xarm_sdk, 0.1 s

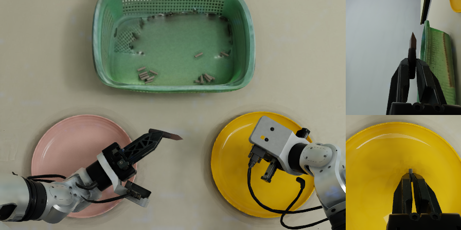R 310 -154 39, 28 52 -81, 92 -40 6, 4. L 294 33 108, 64 -76 9, 11 -3 -99, 11. Camera 81 -18 927, 30 3 -95, 11 -99 0
right.set_servo_cartesian([309.8, -153.7, 39.1, 175.8, -35.9, 69.1])
right.set_gripper_position(40)
left.set_servo_cartesian([293.9, 32.5, 107.6, -84.8, 3.5, -139.3])
left.set_gripper_position(110)

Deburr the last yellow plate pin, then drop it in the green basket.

right.set_servo_cartesian([299.1, -100.3, 81.2, 157.4, -36.1, 86.4])
right.set_gripper_position(0)
left.set_servo_cartesian([294.1, 32.6, 107.8, -84.8, 3.5, -139.3])
left.set_gripper_position(0)
